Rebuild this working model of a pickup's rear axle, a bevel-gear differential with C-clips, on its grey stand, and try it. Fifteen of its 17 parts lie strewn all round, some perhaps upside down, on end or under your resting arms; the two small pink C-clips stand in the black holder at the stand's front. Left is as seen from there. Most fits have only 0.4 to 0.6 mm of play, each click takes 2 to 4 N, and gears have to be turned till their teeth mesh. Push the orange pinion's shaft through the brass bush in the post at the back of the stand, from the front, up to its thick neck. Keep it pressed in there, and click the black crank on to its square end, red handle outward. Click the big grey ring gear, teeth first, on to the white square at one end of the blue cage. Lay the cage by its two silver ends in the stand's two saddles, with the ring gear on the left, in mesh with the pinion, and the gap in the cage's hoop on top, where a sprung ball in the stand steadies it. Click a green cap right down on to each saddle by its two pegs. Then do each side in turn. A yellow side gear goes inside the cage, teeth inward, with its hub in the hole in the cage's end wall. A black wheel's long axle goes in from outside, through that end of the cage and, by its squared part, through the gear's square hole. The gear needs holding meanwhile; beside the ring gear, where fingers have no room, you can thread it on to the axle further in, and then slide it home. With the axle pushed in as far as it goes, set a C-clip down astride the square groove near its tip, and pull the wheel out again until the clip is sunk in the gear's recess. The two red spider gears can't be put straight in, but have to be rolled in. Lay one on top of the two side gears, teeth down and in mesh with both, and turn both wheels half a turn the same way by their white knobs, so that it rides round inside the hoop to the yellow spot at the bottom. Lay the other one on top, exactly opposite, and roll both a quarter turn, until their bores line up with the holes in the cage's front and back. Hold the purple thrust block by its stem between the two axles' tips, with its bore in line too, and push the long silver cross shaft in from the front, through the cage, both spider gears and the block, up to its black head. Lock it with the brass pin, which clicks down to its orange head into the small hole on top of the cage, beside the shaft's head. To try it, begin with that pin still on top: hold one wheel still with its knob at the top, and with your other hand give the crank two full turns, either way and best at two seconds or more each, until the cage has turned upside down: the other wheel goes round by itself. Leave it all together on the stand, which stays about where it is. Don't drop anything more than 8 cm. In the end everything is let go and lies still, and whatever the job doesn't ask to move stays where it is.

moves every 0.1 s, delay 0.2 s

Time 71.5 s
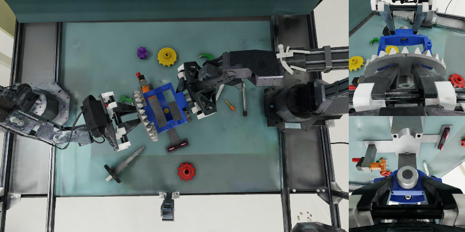C581 R507653287456589485534502406048 L482644276587539532535499406018

R502498498501500504490 L502496500
R502498498 L505496501
R501497498 L508497503
R501497499 L509498505
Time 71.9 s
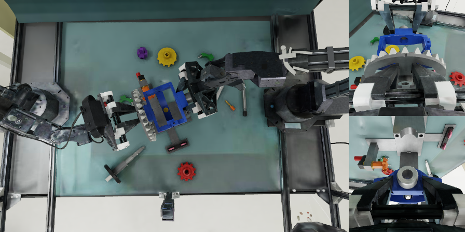C581 R508654287453587487534504406048 L482643276586540531534500406018

R501498499 L510498504
L511499505
R499498499 L512499505
R498498499 L510498505
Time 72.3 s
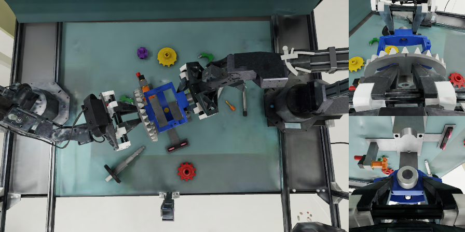C581 R508653287453587487534505406048 L483643276586540530534499406018

R498498500 L508497504
R498498499 L506498503
R498498499 L506497503
R498498499 L506498503
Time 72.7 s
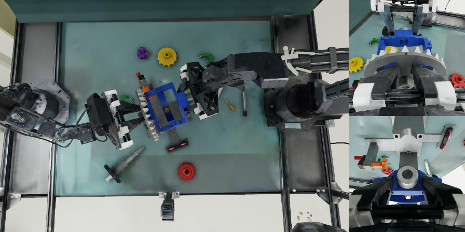C581 R508653287453587487534505406048 L484643276586540531534499406018

R499498499 L506498503
L505498502
R499498500 L503498503
R498498500 L503497503
R498498500 L503498503
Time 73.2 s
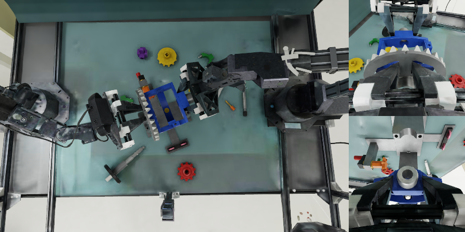C581 R508653287453587487534505406048 L485643277586540531534499406018

R498498500 L501499502501500498490
R498498500 L499499500502501497490
L496499500502501496490
R498498500 L493502499502501496490
R498498501 L492502499502501496490
L492503498503501495490
